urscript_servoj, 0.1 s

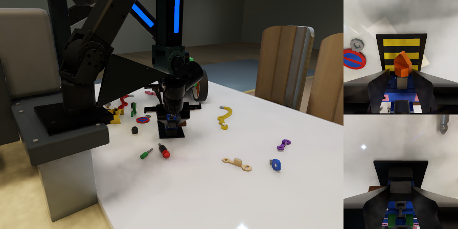R joints 7 126 37 21 -22 -48, 307 -148 50, 27 43 -86, -85 53 -1, 26. L joints -26 151 109 -46 18 95, 393 -6 52, -16 -26 -95, 85 -53 1, 35. Camera -146 -737 383, 56 74 -37, 79 -61 0
servoj([0.1241, 2.1947, 0.6461, 0.3594, -0.3781, -0.8458]) # right
rq_move(177) # right
servoj([-0.4538, 2.6267, 1.8975, -0.8076, 0.3127, 1.6622]) # left
rq_move(149) # left

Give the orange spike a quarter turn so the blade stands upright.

rq_move(214) # right
servoj([-0.4432, 2.6285, 1.9131, -0.8174, 0.2433, 1.6626]) # left
